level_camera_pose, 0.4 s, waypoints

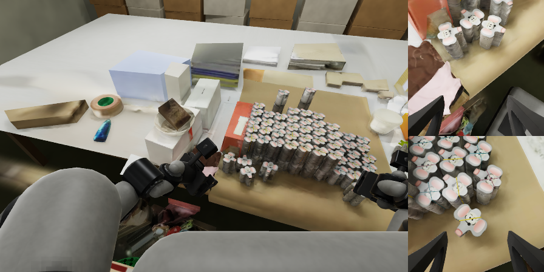R 485 529 293, 37 77 52, 81 0 -58, 63. L 8 523 339, 59 70 39, 56 -1 -83, 67. Base. Camera 645, 0 72 69, 100 1 0
R621632323537577552581500442063 L502631335559570539556499417067 B500500500

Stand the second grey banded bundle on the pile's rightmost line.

R621640327537576554582501443064 L502631335560570539556499417068 B501500500
